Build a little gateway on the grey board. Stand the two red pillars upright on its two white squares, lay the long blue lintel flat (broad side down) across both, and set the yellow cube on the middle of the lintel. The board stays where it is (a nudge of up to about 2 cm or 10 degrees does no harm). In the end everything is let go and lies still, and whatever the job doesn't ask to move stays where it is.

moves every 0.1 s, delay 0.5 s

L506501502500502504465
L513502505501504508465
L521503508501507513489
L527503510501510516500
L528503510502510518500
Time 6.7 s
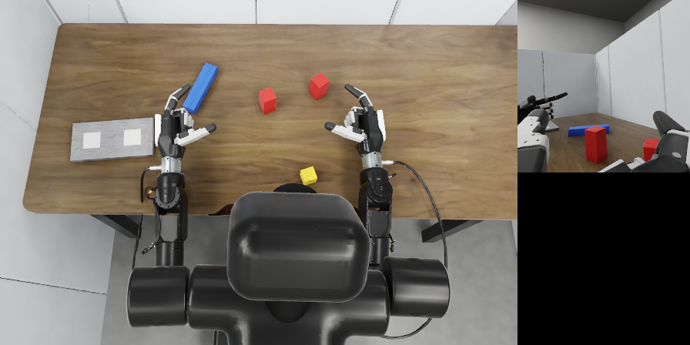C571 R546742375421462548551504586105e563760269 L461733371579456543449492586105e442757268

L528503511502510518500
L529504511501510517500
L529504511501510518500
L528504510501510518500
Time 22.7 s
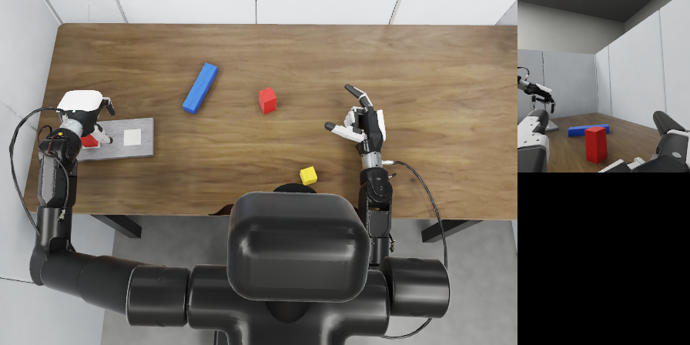C571 R546742375421462548551504586105e563760269 L399748368524597501506497600062e391722281

L540496508501513502500
L530497506501509502500
L529497506501509502500
L533497507501511503500
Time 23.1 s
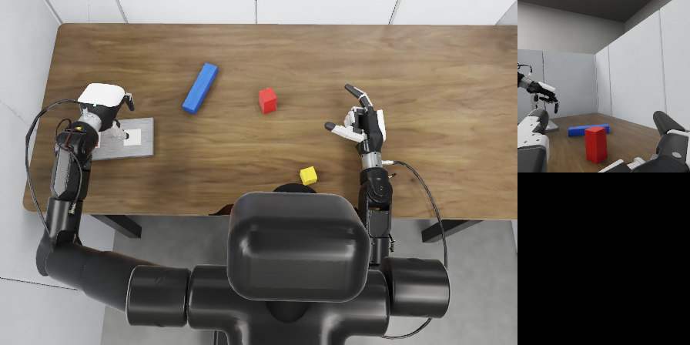C571 R546742375421462548551504586105e563760269 L410747371522598499519497598062e393723286

L539497508501513503500
L530496506501509502500
L529496506501509502500
L532496507501511502500
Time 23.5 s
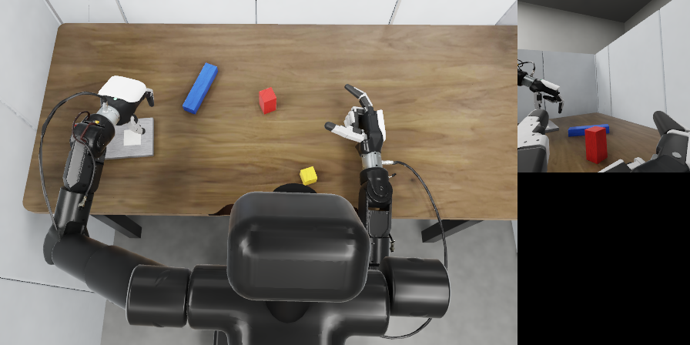C571 R546742375421462548551504586105e563760269 L422746374519598498531496595062e395724292

L539496509501513502500
L528497507500509502500
L528497506500509503500
L532497507501510503500
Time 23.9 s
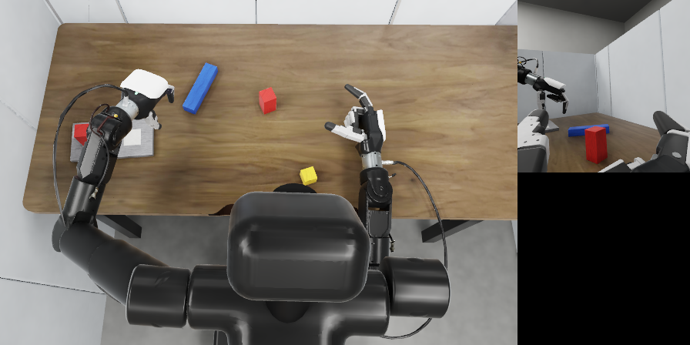C571 R546742375421462548551504586105e563760269 L433745377516599497544496590062e399724298

L539496508501512503500
L530497506501509502500e509491519
L528497507501509502500e508489519
L531497508501510502500
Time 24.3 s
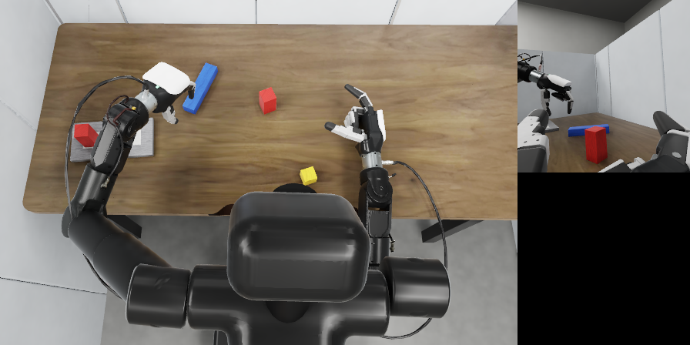C571 R546742375421462548551504586105e563760269 L444744380513599496556496583062e403723305

L536496509501512503500
L530496506501509502500
L531495507501509502500
L534496508501511502500e513483522
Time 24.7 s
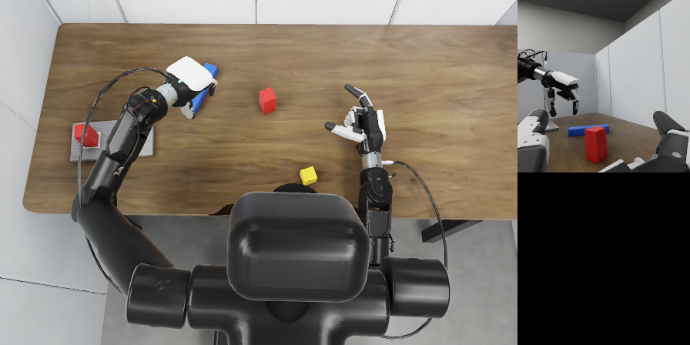C571 R546742375421462548551504586105e563760269 L457743383510599496566496575062e408721312

L538497509502512502500e515479525
L527496506502509502500
L527497506501509503500
L530498507501510503500
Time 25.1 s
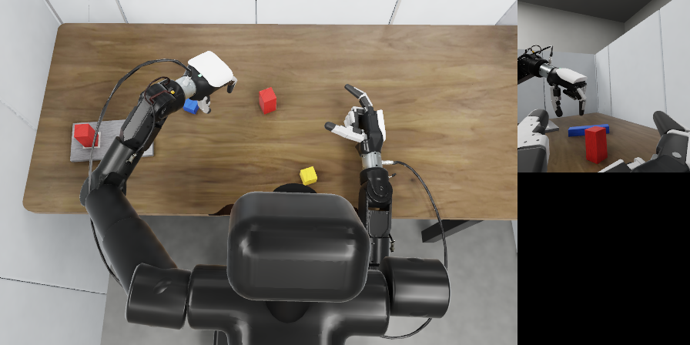C571 R546742375421462548551504586105e563760269 L467742386507600495575498566062e413718319

L532498507501510502500e518480520
L529497506501509501500e514478518
L516498505501505503500
L512500504501504503500
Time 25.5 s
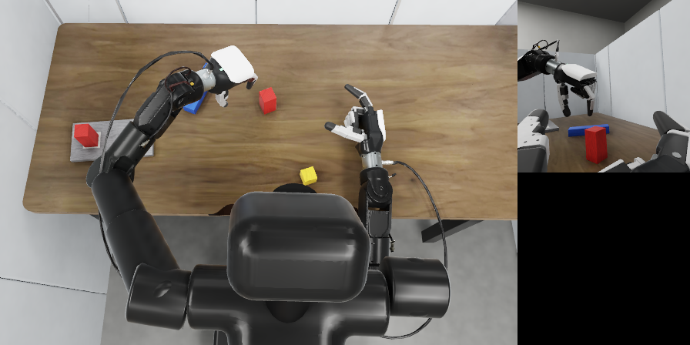C571 R546742375421462548551504586105e563760269 L479741389504600496583499556062e419713326

L513501503501504501500
L512503502500504501500e506485509
L510502502500503501500e504482509
L507501503501503503500
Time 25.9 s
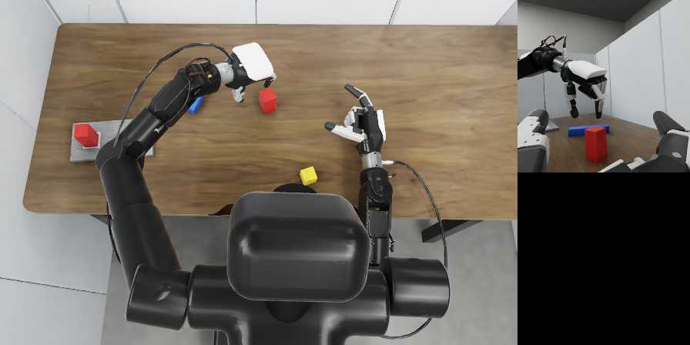C571 R546742375421462548551504586105e563760269 L489741392502600497589500546062e424708332

L504500504501502502500
L506500503501502501500
L508501502500503501500e505487506
L507501501e503484506
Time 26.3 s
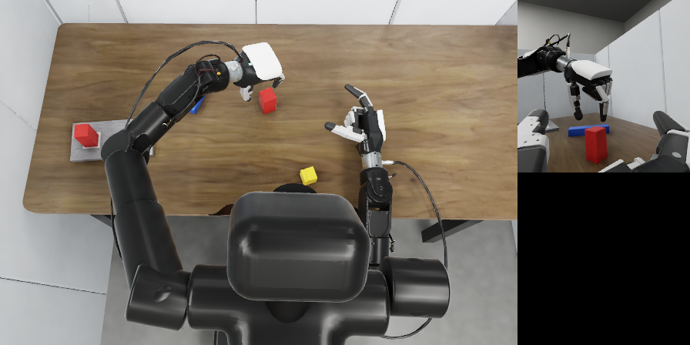C571 R546742375421462548551504586105e563760269 L495742392502600496591500541062e427705335

L501500502
L499499502
L498499501
L498499501
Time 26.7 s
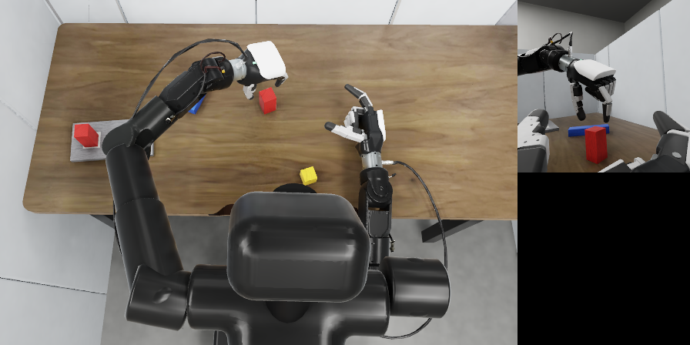C571 R546742375421462548551504586105e563760269 L496743393501600497592500539062e429702336

L498499501
hold
hold
hold
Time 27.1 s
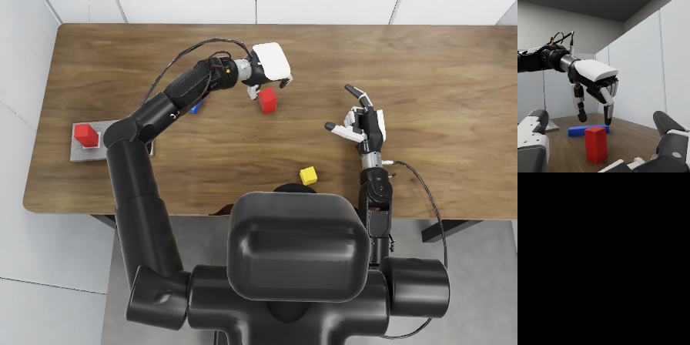C571 R546742375421462548551504586105e563760269 L498743393500600497593501538062e430699338

hold
L500506499
L500512499
L500519499
L498524499
L500523498e501501500
L501519498e501497502
L499514499
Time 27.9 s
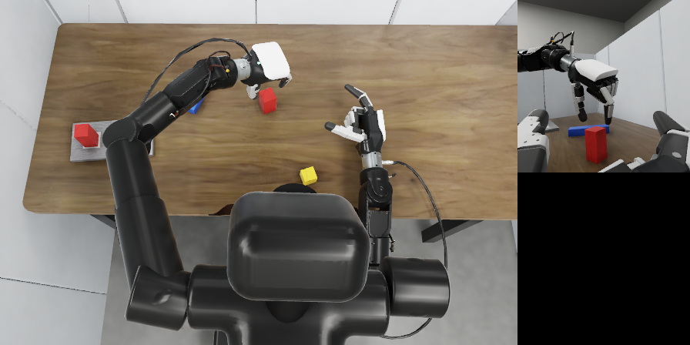C571 R546742375421462548551504586105e563760269 L497743394500600498593501538063e430699338

L500508501
L501503501501500500460
L501502500501500500460e500497501
L501501500500500500471
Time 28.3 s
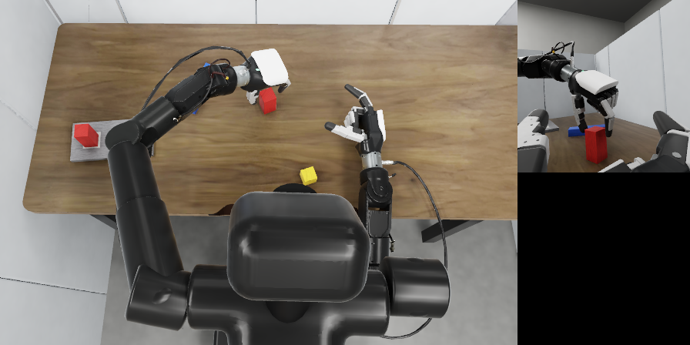C571 R546742375421462548551504586105e563760269 L497752393500600497593502537063e430701337

L500502499500500500483
L501501499500500500483
L501501499500500500483
L494491498500498500490
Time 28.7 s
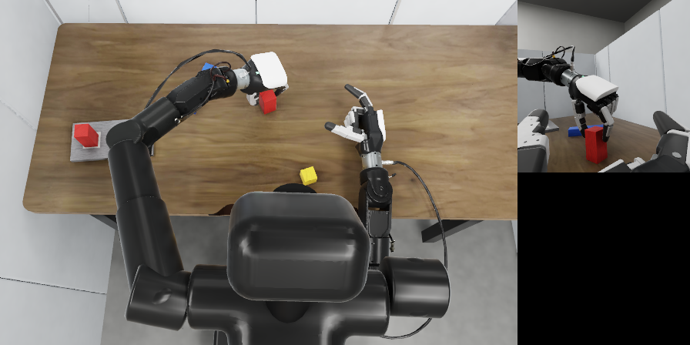C571 R546742375421462548551504586105e563760269 L496753394500600498592501539035e430700337

L487481497500496500490
L475480494500492500490
L466483494501488500490
L464487492501488499490
L463492490500488499490
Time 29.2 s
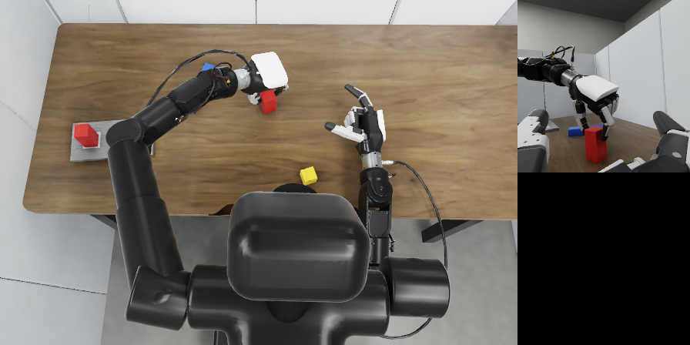C571 R546742375421462548551504586105e563760269 L497752393500600497592501539035e428699337

L463494489499487500490
L463494489499488500490
L463494490500488499490
L462495490500487499490
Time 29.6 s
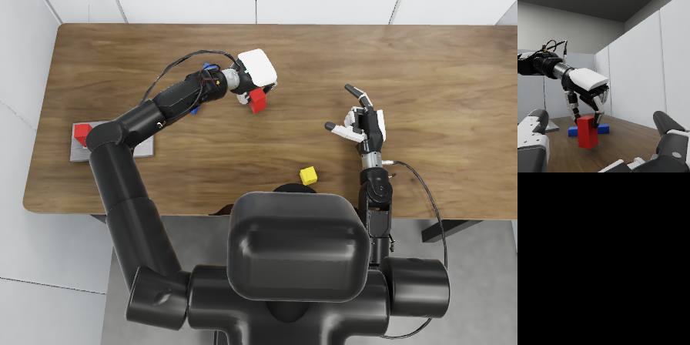C571 R546742375421462548551504586105e563760269 L486746390499600498586502551035e419697333

L462496490500487500490
L462497489500487500490
L462497489500487500490
L463498489500488500490e480509475
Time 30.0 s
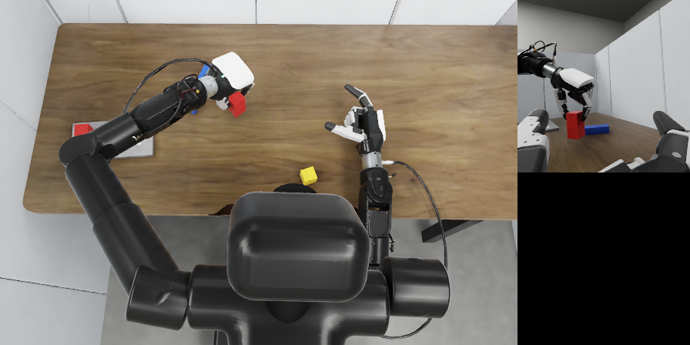C571 R546742375421462548551504586105e563760269 L473744386500600498577501564035e408696326

L463499489499488500490e482513474
L463499489499487499490
L462499490500486499490
L461498491501486500490
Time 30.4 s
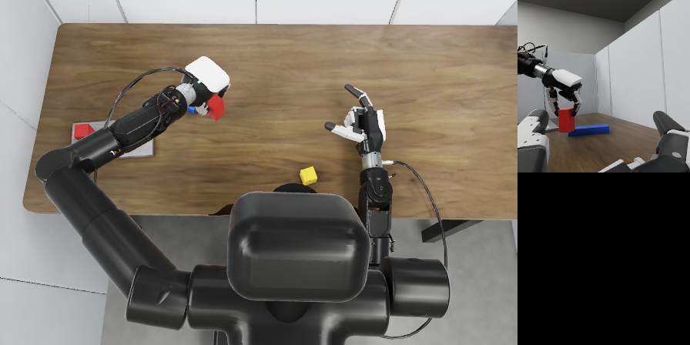C571 R546742375421462548551504586105e563760269 L459743381501600498564501577035e399696318

L461499490500487500490e489521472
L464500489500487499490
L464502489500487499490
L464502488499487499490
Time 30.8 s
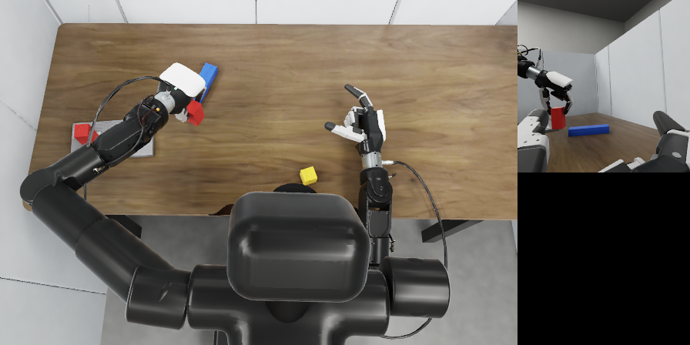C571 R546742375421462548551504586105e563760269 L445743377502600497550502587035e393699309

L464502490500487499490
L465502491500487499490e499521477
L469504491500488499490
L475504491500490498490
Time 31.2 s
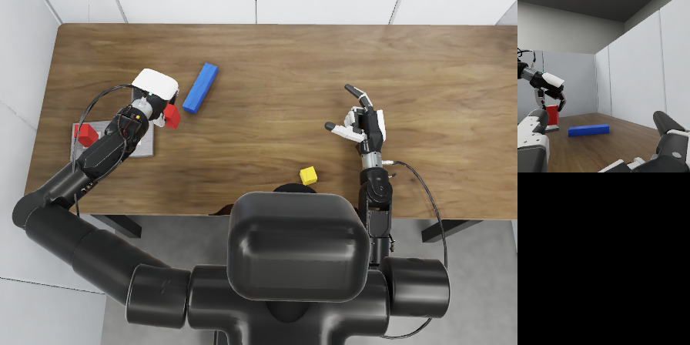C571 R546742375421462548551504586105e563760269 L431742373501600498535501594035e389705300

L478504493500492499490
L484502496500494500490
L488503497500496500490e507518493
L490505497500496499490e510521493
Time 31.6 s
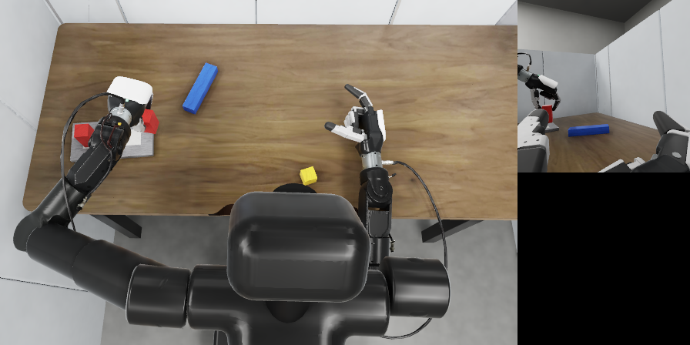C571 R546742375421462548551504586105e563760269 L418743369501600499519501598035e387710292

L493506497500496498490
L493506497499497499490
L493504498500497500490e509516496
L492504499e512520496
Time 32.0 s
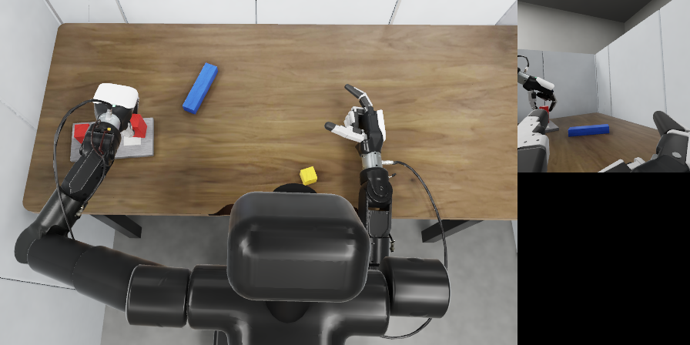C571 R546742375421462548551504586105e563760269 L412743367500600499511501599035e387714287

L495505498500497498490
L496504498
L497501499
L498500500e505507500
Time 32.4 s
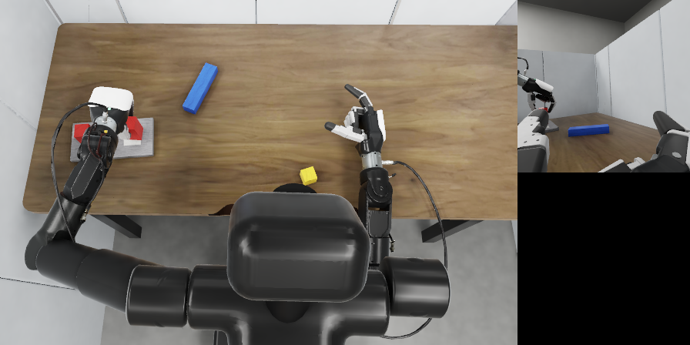C571 R546742375421462548551504586105e563760269 L409745366500600499507501600035e390719286

Le505507500
hold
hold
hold
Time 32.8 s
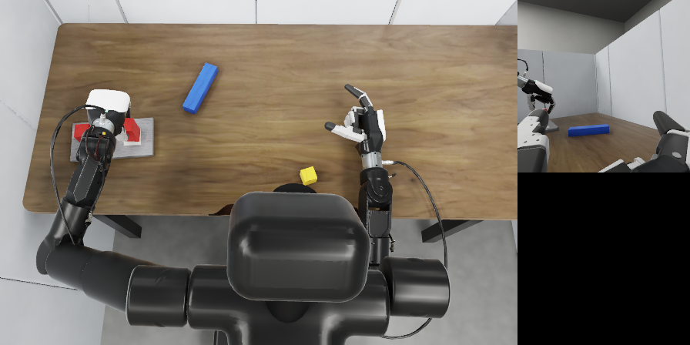C571 R546742375421462548551504586105e563760269 L408747366502600499505501600035e392723285

L497502500
L495504500499500500490
L496504500
L498504501e508510500
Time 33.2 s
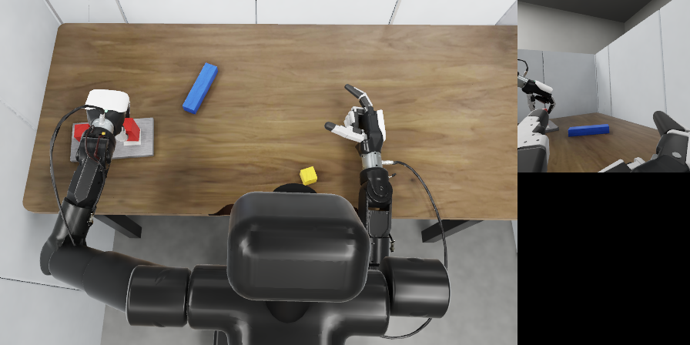C571 R546742375421462548551504586105e563760269 L408747366502600499504501600035e393725285

L500506501e510513500
L502506500
L501503499499500499540
L500500500500500500540
L500499501500500500523
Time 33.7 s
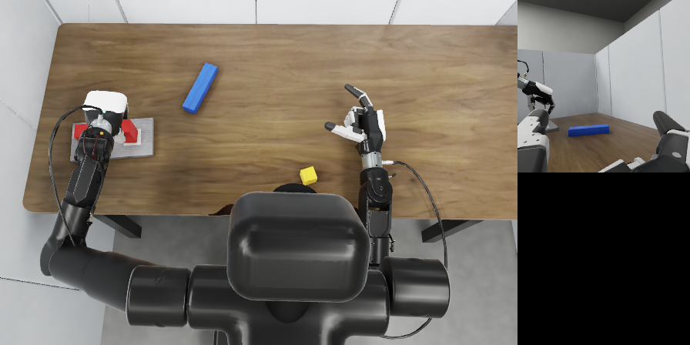C571 R546742375421462548551504586105e563760269 L406748366501600498504502600035e394726284

L500500500500500500507
L500500500500500500505
L500500500500500500505
hold
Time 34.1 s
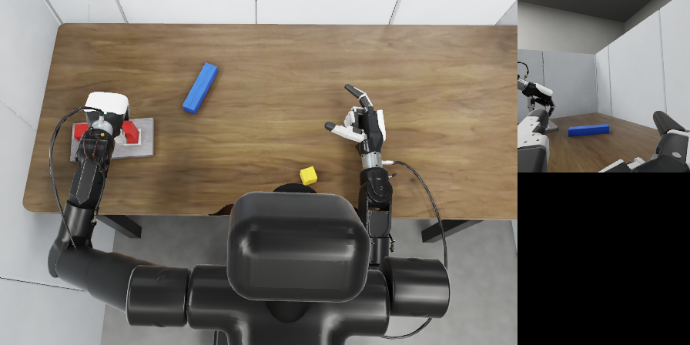C571 R546742375421462548551504586105e563760269 L407750366503600498504502600059e396728284

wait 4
L501486500500500500536
L502472501501500500536
L510459510509499498516
L516453517516496498505
L524466520518495497500
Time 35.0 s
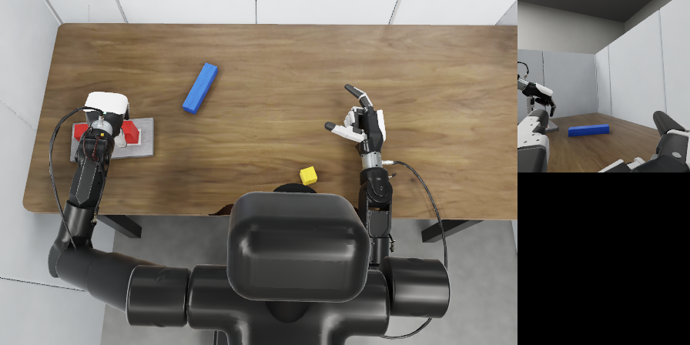C571 R546742375421462548551504586105e563760269 L407750366503600498504502600062e395727284

L531479521519496496500e537532514
L535490522517496495500e549540514
L540497522516496494500
L532498518512497495500
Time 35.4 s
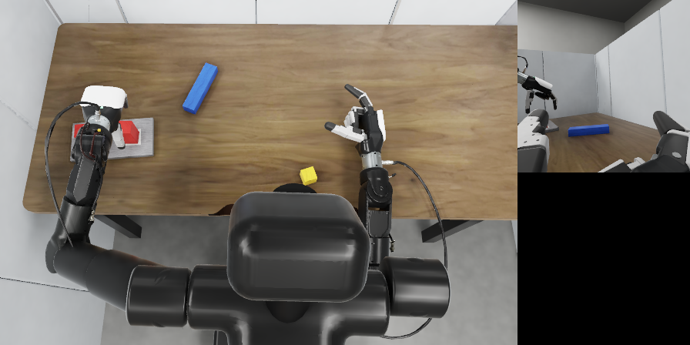C571 R546742375421462548551504586105e563760269 L408738368503600506500494600095e398728287

L531501518507497495500e545521515
L532504522504496496500e553519520
L538505525504496494500
L528503517503498495500
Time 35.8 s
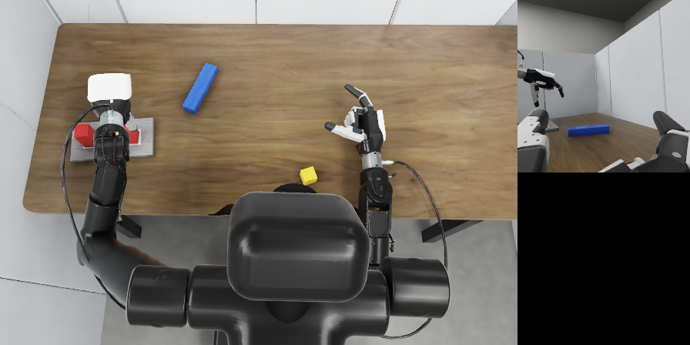C571 R546742375421462548551504586105e563760269 L418733376504595530491470595095e410737293

L525504517499498495500e538503518
L526507520495497494500e545499525
L535509524492497492500
L536511525489498491500
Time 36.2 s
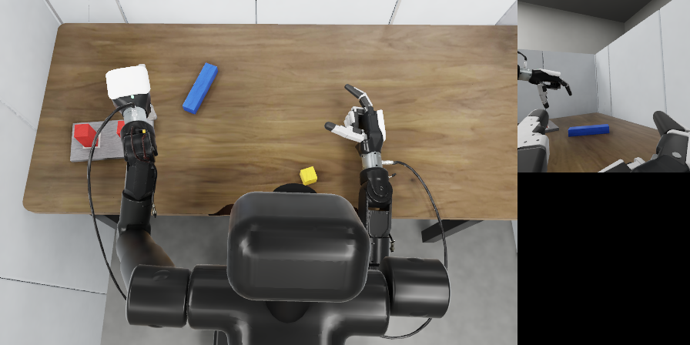C571 R546742375421462548551504586105e563760269 L429735383506592538483464592095e427744298

L534512525487499491500
L524508519491499494500e536486524
L519510516491499495500e537488519
L521515514491500492500
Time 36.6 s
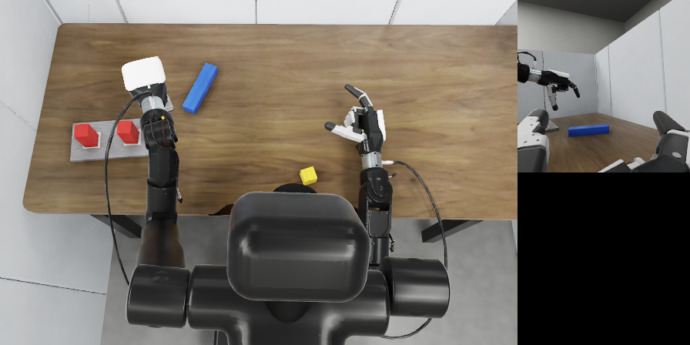C571 R546742375421462548551504586105e563760269 L438738390510594533476470593095e441744306

L520517513491500493500
L513511510493500496500
L508510507496500497500e520494506
L504510504e521498501
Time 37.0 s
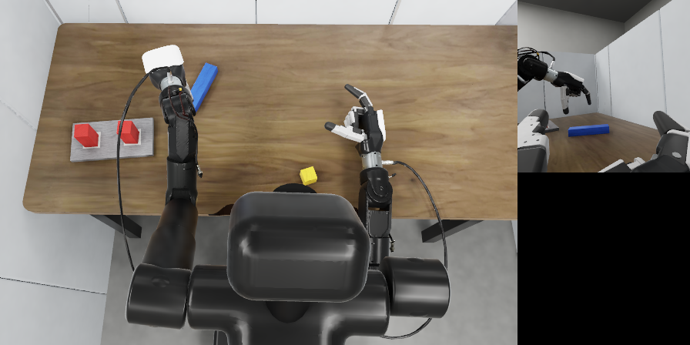C571 R546742375421462548551504586105e563760269 L447742397517597519472487595095e452739316

L506511503
L505510502
L502508502499500499500
L501507502
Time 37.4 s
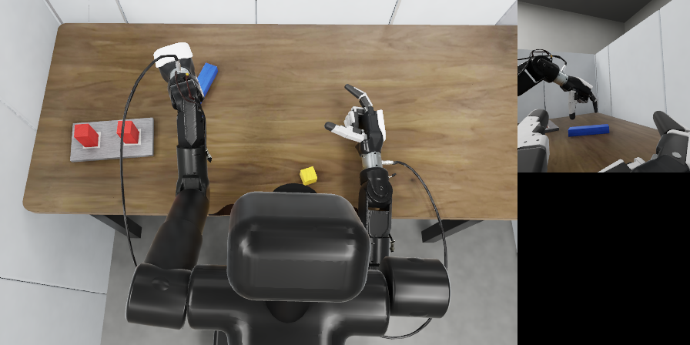C571 R546742375421462548551504586105e563760269 L452748401523597509472498596095e459736319

L500507502e508499500
L500506502e509499499
L502504501
L502501501
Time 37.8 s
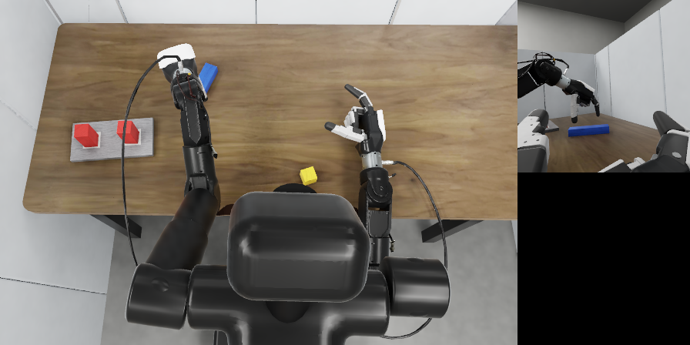C571 R546742375421462548551504586105e563760269 L454751401525597507472500596095e464736319

L500499502
L500498502
hold
hold
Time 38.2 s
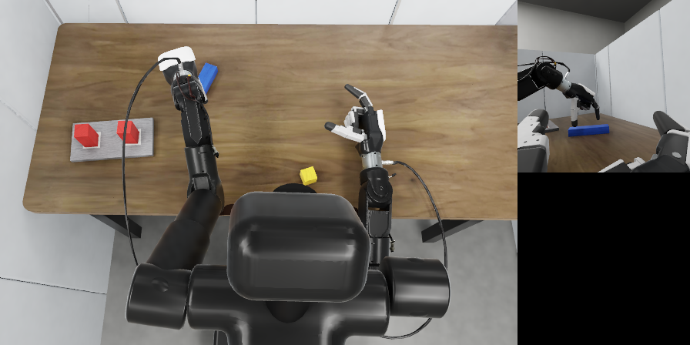C571 R546742375421462548551504586105e563760269 L454754401526596506472501596096e465736319

hold
hold
hold
L500505500
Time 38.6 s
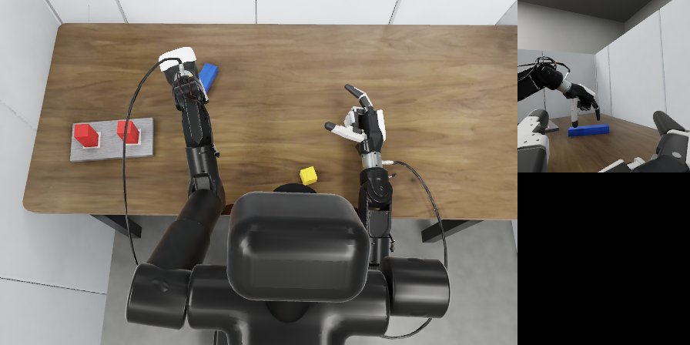C571 R546742375421462548551504586105e563760269 L454754402525596507472500596096e466736319

L500509501
L501513500
L501514498
L500513498
L500509498
L501508499
L501509499
L501509499
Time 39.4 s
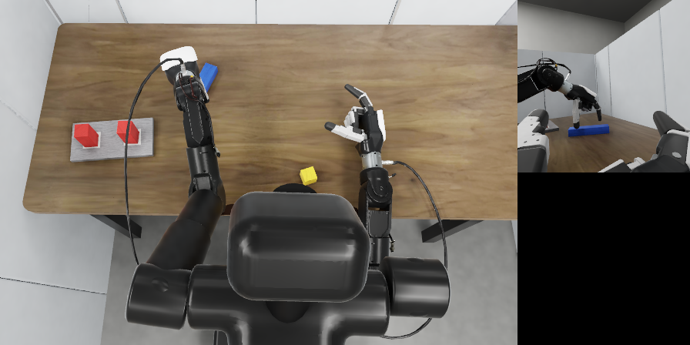C571 R546742375421462548551504586105e563760269 L454757403524597508472499596096e466736319

L500509498
L500507498
L500505498499500499460
L500503499499500499460
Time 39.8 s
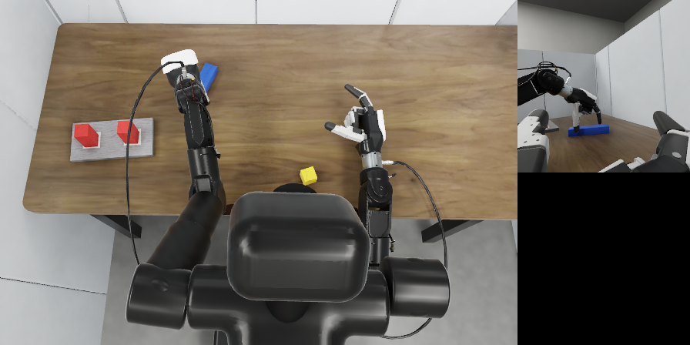C571 R546742375421462548551504586105e563760269 L454759403524597508472499596096e466737318

L500502499499500499460
L500502499499500499460
L500502499499500499472
L501501499500500500477
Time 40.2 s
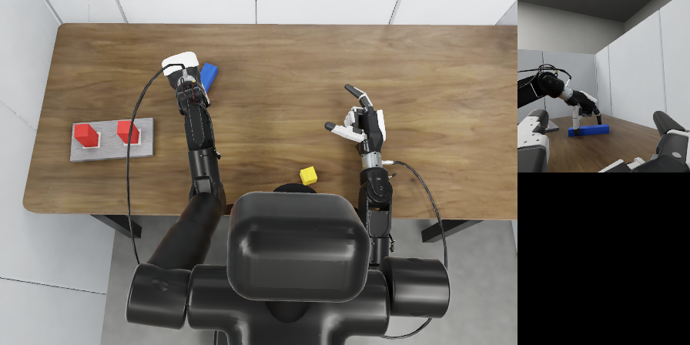C571 R546742375421462548551504586105e563760269 L454761402524597507472500596079e466738317

L501501499500500500477
L500501500500500500477
hold
hold
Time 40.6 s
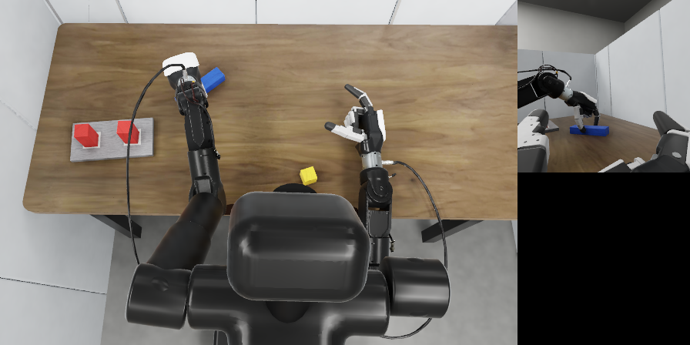C571 R546742375421462548551504586105e563760269 L454761402525597507472500596041e466738317

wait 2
L497486498
L495472496500502500490
L481459490501509500490
L466450486503515501490
L456457484504513503490
L455470483503509503490
L461480482501509502490
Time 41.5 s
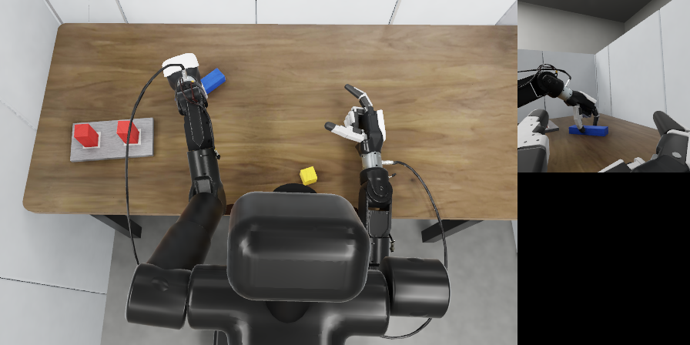C571 R546742375421462548551504586105e563760269 L454760400527596504473504596041e463737318

L463483482501509501490e411492482
L453488479500508507490
L455489481500507506490
L461488481501508504490e450485482
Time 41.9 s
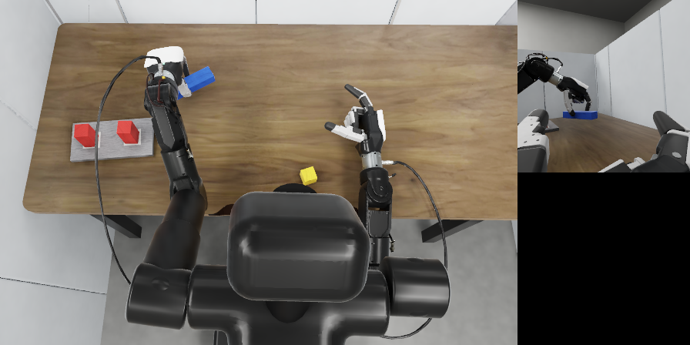C571 R546742375421462548551504586105e563760269 L443745394528596500494501600041e449736318

L464487481501508503490e451483480
L460487481501507504490
L469491488501504503490
L472492488501504502490e467483481
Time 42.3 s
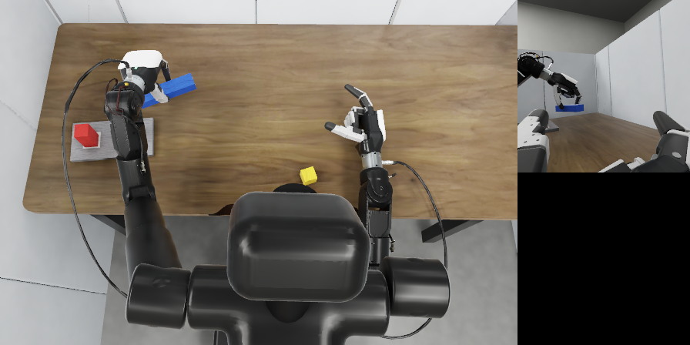C571 R546742375421462548551504586105e563760269 L430740387530595497508501600041e424733312

L470491484501506501490e461479476
L460491480501506504490
L468495486501502503490
L472496487501502502490e474481478
